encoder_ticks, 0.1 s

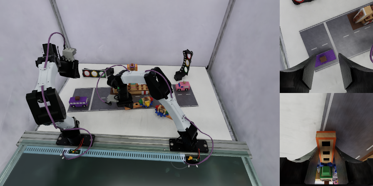R joints 56 133 109 -66 1 -52, 259 31 18, 1 -1 -100, 95 32 0, 31. L joints 21 62 66 -47 27 24, 288 347 238, 76 -20 -62, -26 -97 0, 48. Camera -459 -83 819, 72 5 -69, 6 -100 -1
2688,3558,3283,1298,2056,1458,31,2285,2759,2795,1508,2357,2324,48

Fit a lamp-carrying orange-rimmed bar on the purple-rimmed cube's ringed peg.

2685,3543,3335,1242,2041,1467,0,2285,2759,2795,1508,2357,2324,48
